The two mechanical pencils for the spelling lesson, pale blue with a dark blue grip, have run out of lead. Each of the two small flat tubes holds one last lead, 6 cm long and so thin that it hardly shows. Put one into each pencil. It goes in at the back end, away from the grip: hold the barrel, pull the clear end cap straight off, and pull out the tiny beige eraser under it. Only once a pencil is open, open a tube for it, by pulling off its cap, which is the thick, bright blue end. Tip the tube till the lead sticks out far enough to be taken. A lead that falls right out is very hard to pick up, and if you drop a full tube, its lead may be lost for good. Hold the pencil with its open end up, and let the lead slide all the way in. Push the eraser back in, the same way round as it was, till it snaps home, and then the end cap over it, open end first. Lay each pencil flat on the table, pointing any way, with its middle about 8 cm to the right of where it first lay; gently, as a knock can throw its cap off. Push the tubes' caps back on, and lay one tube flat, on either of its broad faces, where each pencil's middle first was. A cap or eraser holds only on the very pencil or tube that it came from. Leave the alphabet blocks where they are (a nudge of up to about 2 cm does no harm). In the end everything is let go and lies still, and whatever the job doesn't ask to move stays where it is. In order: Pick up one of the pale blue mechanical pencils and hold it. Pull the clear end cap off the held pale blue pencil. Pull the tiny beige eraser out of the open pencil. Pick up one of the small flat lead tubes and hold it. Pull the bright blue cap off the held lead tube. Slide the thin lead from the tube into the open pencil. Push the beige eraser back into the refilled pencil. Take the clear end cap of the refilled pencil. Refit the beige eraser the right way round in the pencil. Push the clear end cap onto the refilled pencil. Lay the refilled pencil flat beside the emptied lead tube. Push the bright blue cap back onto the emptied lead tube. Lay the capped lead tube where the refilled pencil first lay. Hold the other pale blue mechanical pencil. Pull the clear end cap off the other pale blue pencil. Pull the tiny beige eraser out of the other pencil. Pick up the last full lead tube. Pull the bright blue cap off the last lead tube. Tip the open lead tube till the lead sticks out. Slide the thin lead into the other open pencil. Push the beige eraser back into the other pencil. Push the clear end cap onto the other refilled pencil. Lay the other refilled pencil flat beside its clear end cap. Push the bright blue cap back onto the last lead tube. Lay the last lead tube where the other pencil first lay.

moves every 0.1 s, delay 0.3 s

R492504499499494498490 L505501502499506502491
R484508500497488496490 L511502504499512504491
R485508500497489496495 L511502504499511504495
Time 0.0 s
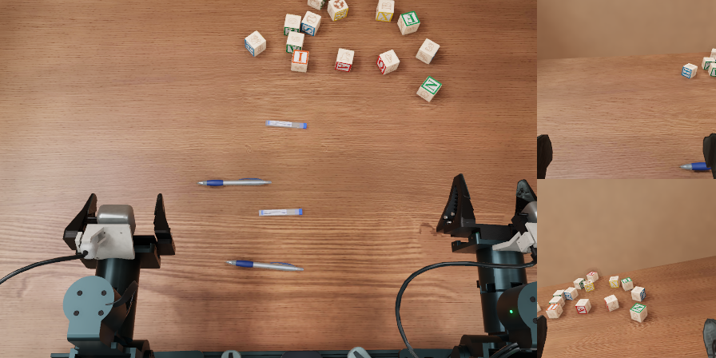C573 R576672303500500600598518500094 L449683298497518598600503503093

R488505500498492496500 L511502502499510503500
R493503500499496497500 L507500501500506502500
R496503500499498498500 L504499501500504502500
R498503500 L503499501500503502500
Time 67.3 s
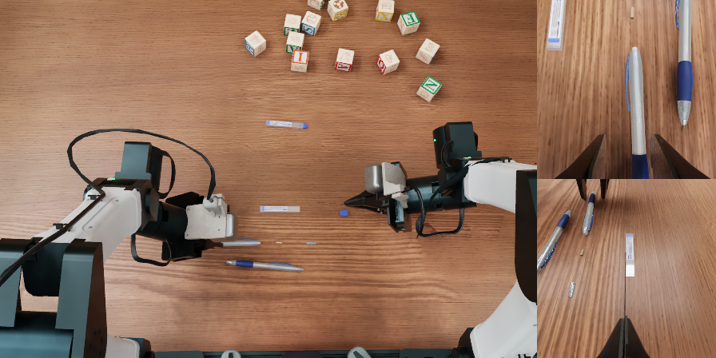C573 R532714304410544499500502600000 L479721291562579499502498400029

L502494499502501497500
L502494499502501497500
L502495499
L502495499
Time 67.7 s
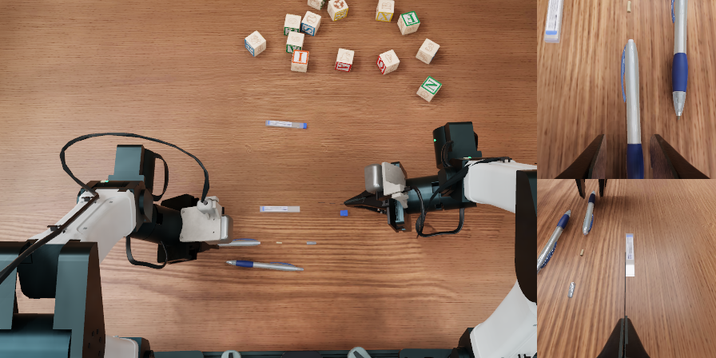C573 R532714304410544499500502600000 L478721290562578500502498400029

L502496499
L501497499
hold
hold
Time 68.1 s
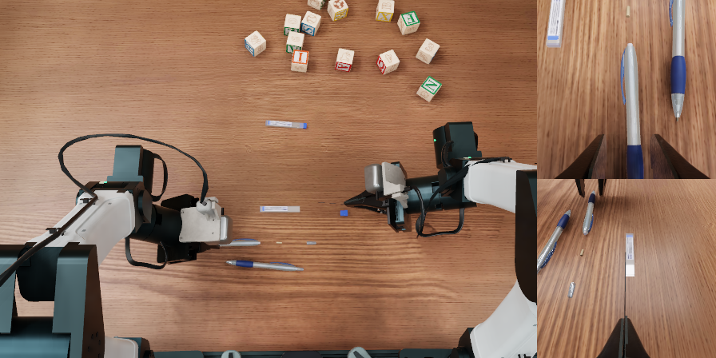C573 R532714304410544499500502600000 L478720290563577500502499400029

hold
hold
L499504500500498501500
L498507500
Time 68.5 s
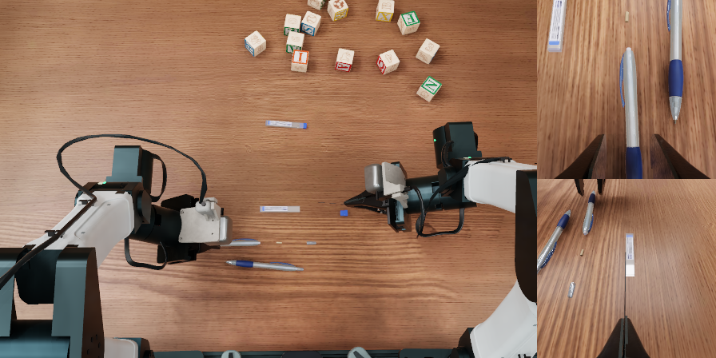C573 R532714304410544499500502600000 L479719290564577500501500400029

L498507500500497501500
L498508502500497501500
L498509501499497501500
L498510500498497501500
L499510499498497501500
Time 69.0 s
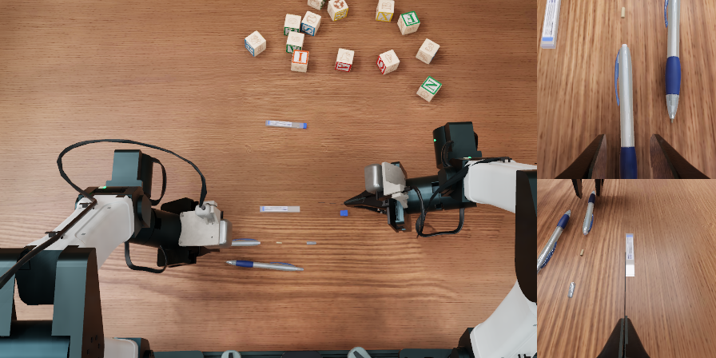C573 R532714304410544499500502600000 L478721289564577501502500400029

L499509498497498501500
L499508499497498501500
L499506500497498501500
L499506500497498501500
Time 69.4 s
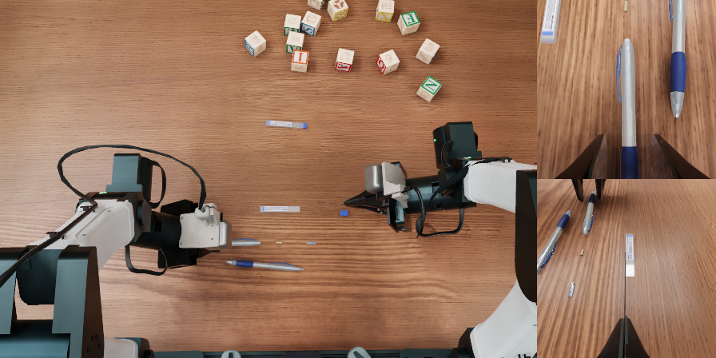C573 R532714304410544499500502600000 L478722289564577503503501400029

L499506500497498501500
L499506500497499501500
L499504500
L499502501
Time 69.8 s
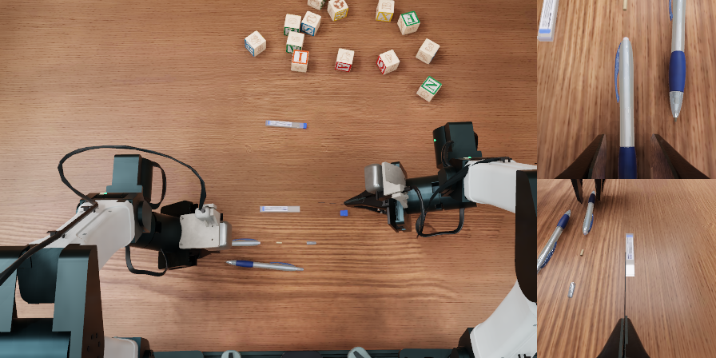C573 R532714304410544499500502600000 L478723289564577503504500400029

L499501502
L499500502
L499500502
L500499502
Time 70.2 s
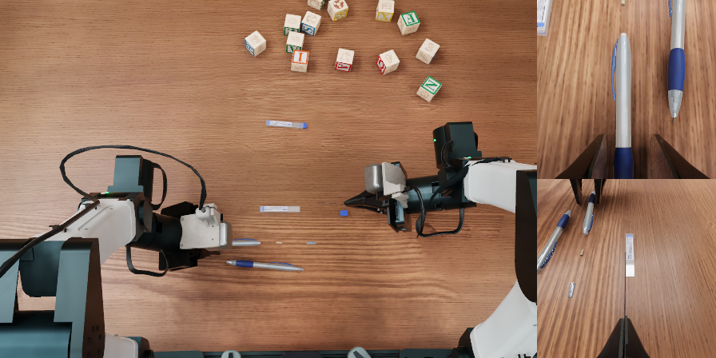C573 R532714304410544499500502600000 L478724288564577501505498400029

L500499502
L500499502
L500499502
L500499502
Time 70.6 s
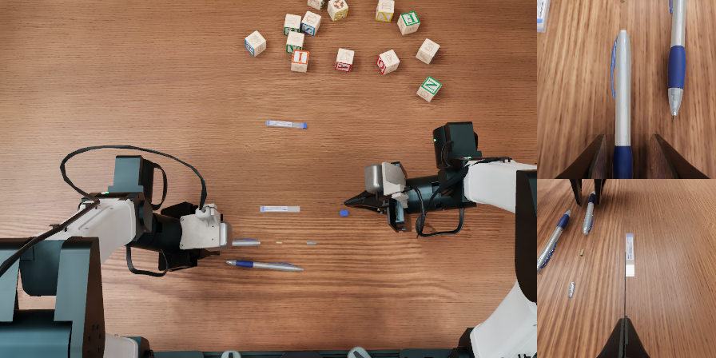C573 R532714304410544499500502600000 L478724288564577501505498400029

L500499502
L500499502
L500499502
hold
L500500501501500499495
L500500500500500499495
L500500500500500500494
L501500499500500500494
L501499500500500500494
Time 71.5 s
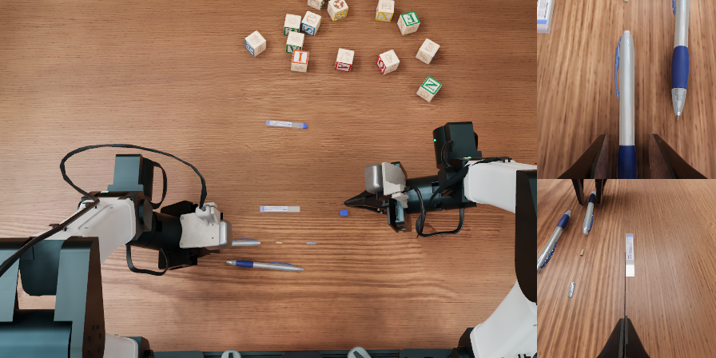C573 R532714304410544499500502600000 L478724289564577502505498400026

L501500500500500500494
L501500500500500500494
L501499500500500500494
L501499499500500500495
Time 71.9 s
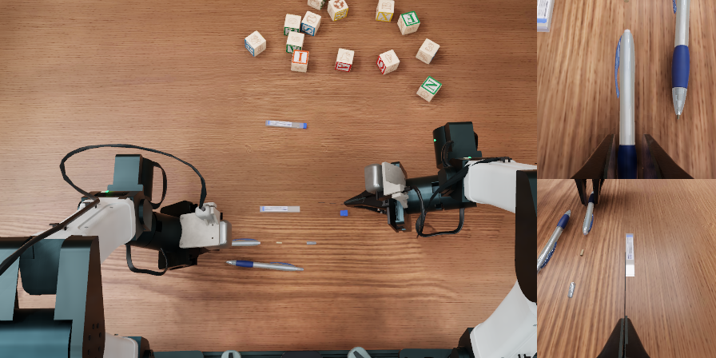C573 R532714304410544499500502600000 L478724289564577502505498400018

L500500500501500500495
L500500500501500500495
L500499499500500500495
L500500498500500500495
